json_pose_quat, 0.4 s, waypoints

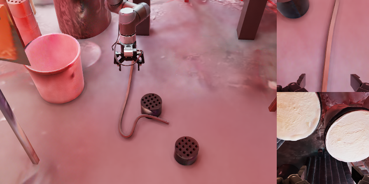R 373 -379 1159, 46 -1 -89, 3 100 0, 88. L -395 337 69, -17 -1 -99, -9 100 1, 88. Camera -1491 173 1205, 64 7 -76, 9 -100 -2
{"right": {"position": [0.373, -0.379, 1.159], "rotation": [0.236, 0.012, 0.972, -0.002], "gripper": 0.088}, "left": {"position": [-0.395, 0.337, 0.069], "rotation": [0.084, 0.047, -0.995, 0.001], "gripper": 0.088}}

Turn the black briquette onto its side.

{"left": {"position": [-0.446, 0.332, 0.060], "rotation": [0.065, 0.246, -0.967, 0.009]}}
